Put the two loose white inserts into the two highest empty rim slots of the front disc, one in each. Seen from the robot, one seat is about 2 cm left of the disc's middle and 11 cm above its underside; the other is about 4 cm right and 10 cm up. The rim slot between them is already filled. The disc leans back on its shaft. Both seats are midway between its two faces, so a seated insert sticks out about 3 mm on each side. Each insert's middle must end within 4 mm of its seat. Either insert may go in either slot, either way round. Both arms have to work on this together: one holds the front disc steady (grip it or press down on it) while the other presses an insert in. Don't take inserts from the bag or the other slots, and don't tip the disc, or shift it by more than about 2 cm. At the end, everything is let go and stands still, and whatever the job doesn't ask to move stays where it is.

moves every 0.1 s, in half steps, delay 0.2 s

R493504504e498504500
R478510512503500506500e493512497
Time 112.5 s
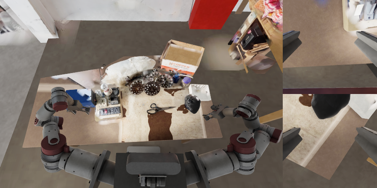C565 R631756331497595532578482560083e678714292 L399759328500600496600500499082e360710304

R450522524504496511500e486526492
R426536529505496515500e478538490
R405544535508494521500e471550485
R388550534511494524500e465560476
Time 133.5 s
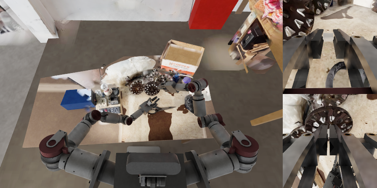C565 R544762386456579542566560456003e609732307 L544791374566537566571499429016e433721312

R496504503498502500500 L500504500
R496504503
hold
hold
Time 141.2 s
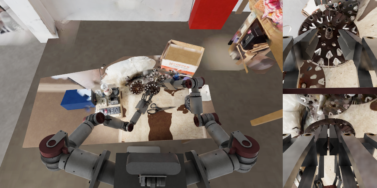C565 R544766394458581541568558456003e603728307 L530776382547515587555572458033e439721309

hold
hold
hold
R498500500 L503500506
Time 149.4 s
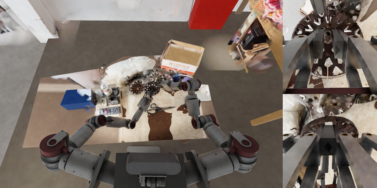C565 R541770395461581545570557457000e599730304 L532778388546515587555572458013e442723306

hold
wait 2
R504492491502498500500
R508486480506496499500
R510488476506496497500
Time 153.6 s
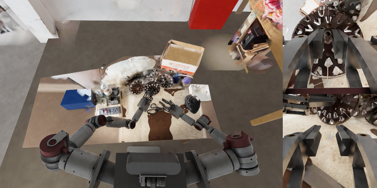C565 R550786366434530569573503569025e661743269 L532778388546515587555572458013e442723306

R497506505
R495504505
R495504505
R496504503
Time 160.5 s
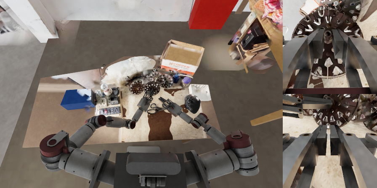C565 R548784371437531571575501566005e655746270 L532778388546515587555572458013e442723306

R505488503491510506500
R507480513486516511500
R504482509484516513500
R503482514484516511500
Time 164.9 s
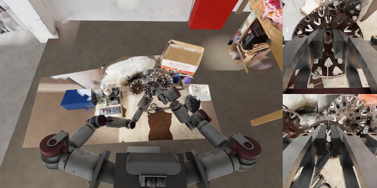C565 R531758391493573568598492518007e586725303 L532778388546515587555572458013e442723306

R491508508502494491500
R491508508500494492500
R491506506501496494500
R493506505501496494500
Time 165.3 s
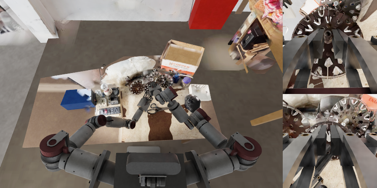C565 R529759391494572569597488522007e585724303 L532778388546515587555572458013e442723306

R493508505501496494500
R495506505501496496500
R497504505
R499506504
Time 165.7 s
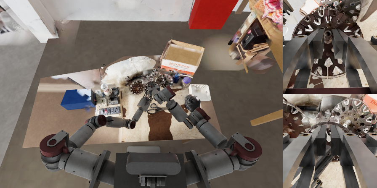C565 R528760393495572569595483525007e584722303 L532778388546515587555572458013e442723306

R499506506
R501504506
R501504504
R501504504
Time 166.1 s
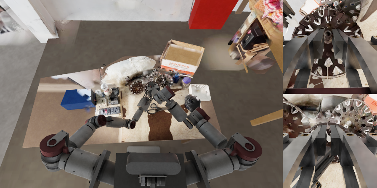C565 R528761394495572569595482525007e584722303 L532778388546515587555572458013e442723306

R498504502
R498504502e492500491
R501504504e492502491
R500506502
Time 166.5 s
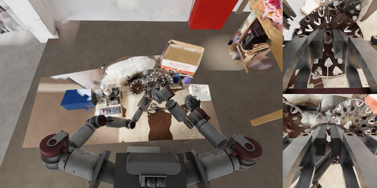C565 R528761394495572570595482525007e584722303 L532778388546515587555572458013e442723306

R500506502
R498504502
R499504504500500498500
R501504504
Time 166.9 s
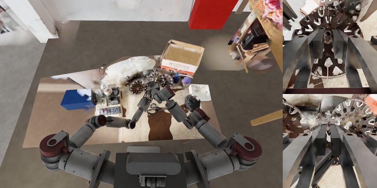C565 R528763395495572569595482525006e583723303 L532778388546515587555572458013e442723306

R499502504
R500502502500500500506
hold
hold
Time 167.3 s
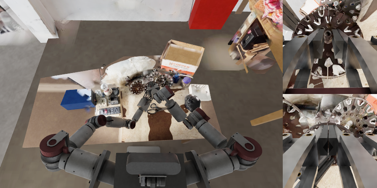C565 R528764395495572569595482525000e583722303 L532778388546515587555572458013e442723306

hold
hold
hold
R502492491
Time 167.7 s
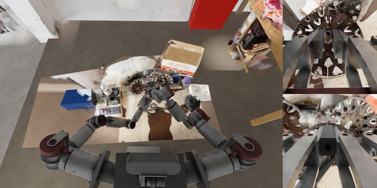C565 R528764395495572569595482525000e583722303 L532778388546515587555572458013e442723306

R503482483500498500500
R504480479
R504484481500498502500
R513490485501494504527
R524496489501490504527
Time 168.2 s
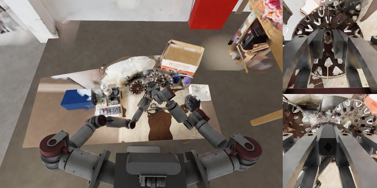C565 R528759392494572570595482527000e584724302 L532778388546515587555572458013e442723306

R529498490501490504519
R529498490501490504500
R531498490501490506500
R521502494501494504500
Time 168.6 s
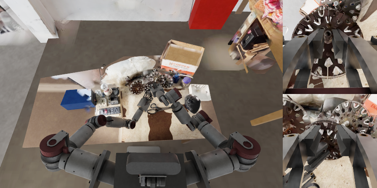C565 R531758390487571570593484534026e590729301 L532778388546515587555572458013e442723306

R524506495501492504500
R526502497501488504500
R534506497501490504500
R532504498501490506500
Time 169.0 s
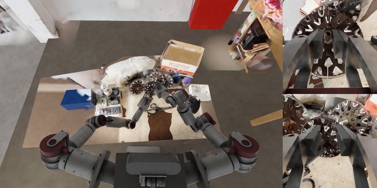C565 R536757388480570569591487540026e597734300 L532778388546515587555572458013e442723306

R532506496501488506500
R524506497501494504500
R522508496501492504500
R523508491501488506500
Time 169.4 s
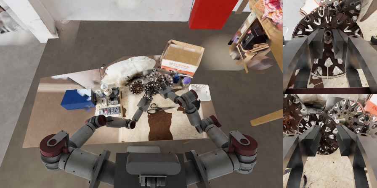C565 R542758388472568568587489547026e608738298 L532778388546515587555572458013e442723306

R531510492501488506500
R531512492501486506500
R525510493501490504500
R520514488501492504500
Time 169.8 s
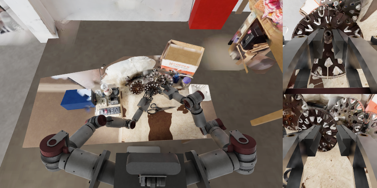C565 R545759386463566565583492555026e615741296 L532778388546515587555572458013e442723306

R513518481501488506500
R514522479501488506500
R515524481501488504500
R515522481501488504500
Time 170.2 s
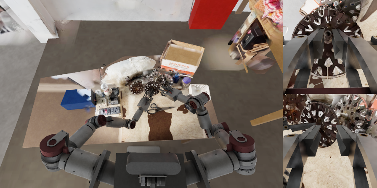C565 R549762382454563562578495563026e625744291 L532778388546515587555572458013e442723306

R508522480501492504500
R500524480501494504500
R494524479501494504500
R496522478498494502500
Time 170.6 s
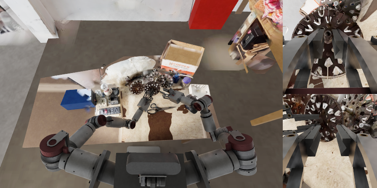C565 R550765379448561560574496568026e631746287 L532778388546515587555572458013e442723306

R496522478498494502500
R494522481501494504500
R497516486
R497516486500496500500
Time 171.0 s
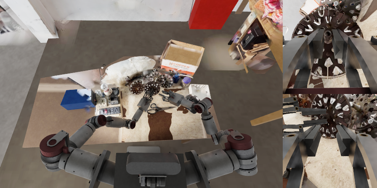C565 R548769375444559558570497571026e634748282 L532778388546515587555572458013e442723306

R493518483500494502500
R492520479500494502500
R494522479500496502500
R494522479500496502500
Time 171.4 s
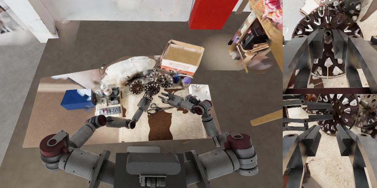C565 R547772371441558556567498574026e637749278 L532778388546515587555572458013e442723306

R492524479500494502500
R495514487
R497514486498498502500
R495516485500496502500
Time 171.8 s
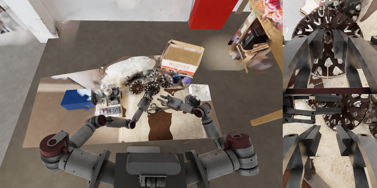C565 R545776368438557554565498576026e638749274 L532778388546515587555572458013e442723306

R493518483500494502500
R493516485
R495516485500498502500
R495516485500496502500
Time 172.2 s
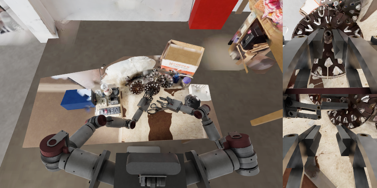C565 R544779365436556553563499578026e640750272 L532778388546515587555572458013e442723306

R495514487
R498510490500498502500
R496510491
R498510490498498500500
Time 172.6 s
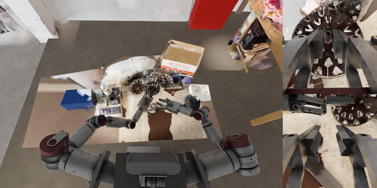C565 R543781362434555551561499579026e641750270 L532778388546515587555572458013e442723306

R498508492
R497506494500498502500
R497508494
R499508494500498500500
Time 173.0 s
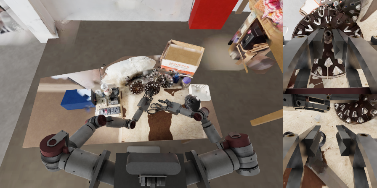C565 R542783361433555550560500580026e642750268 L532778388546515587555572458013e442723306

R499506494
R499504496
R499504496500498502500
R497504496
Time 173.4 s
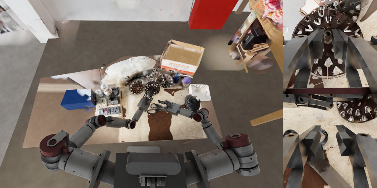C565 R542784360432554550559500581026e642750268 L532778388546515587555572458013e442723306

R499504496
R499504496
R499504496
R499504496
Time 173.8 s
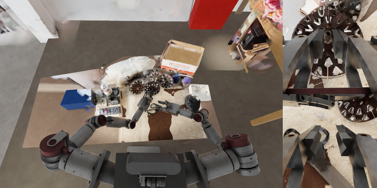C565 R542785359431554549558500581026e643750267 L532778388546515587555572458013e442723306

R499504496
R497504496500498500500
R497504496
R499504496
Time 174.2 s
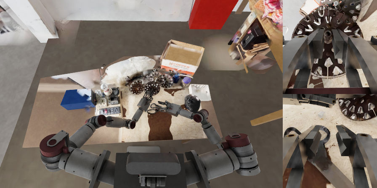C565 R542786358431554549558500581026e643750266 L532778388546515587555572458013e442723306

R499504496
hold
hold
hold
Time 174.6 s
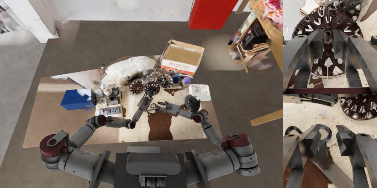C565 R541786358431554549558500582026e643750266 L532778388546515587555572458013e442723306

hold
L498500500500500500518
L500500500502500500518
L500500500502500500513
hold
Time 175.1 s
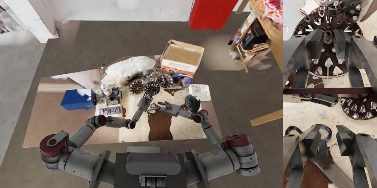C565 R541786358431554549558500582026e643750266 L532778388546515587556572458023e442723306

hold
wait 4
L494500489498500500500
L488500480
L486498478496500501500
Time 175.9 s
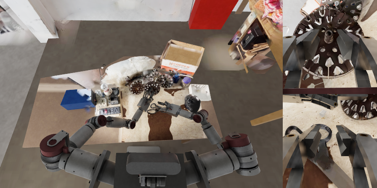C565 R541786358431554549558500582026e643750266 L532778387546515587556572458029e442723306

L486498478
L482500481488500502500
L482504479478500504500
L481498485476498503500
